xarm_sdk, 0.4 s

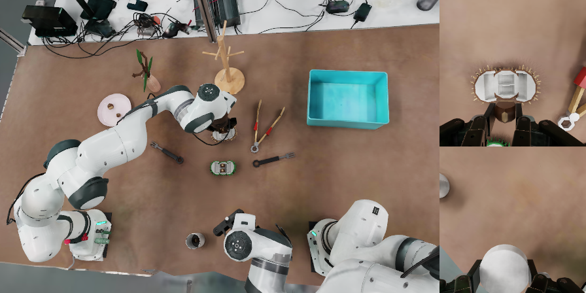R -25 -194 167, 0 0 -100, 65 -76 0, 60. L 429 -82 115, -1 -2 -100, 17 -99 1, 29. Camera 31 -244 1247, 27 15 -95, 4 -99 -14
right.set_servo_cartesian([-24.8, -194.2, 167.2, -179.7, 0.1, 40.6])
right.set_gripper_position(579)
left.set_servo_cartesian([428.7, -82.5, 114.6, 179.2, 0.5, 9.6])
left.set_gripper_position(282)

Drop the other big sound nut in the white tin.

right.set_servo_cartesian([-24.8, -194.2, 167.2, -179.7, 0.1, 40.5])
right.set_gripper_position(194)
left.set_servo_cartesian([360.7, -56.0, 126.7, 180.5, -0.4, 10.4])
left.set_gripper_position(0)
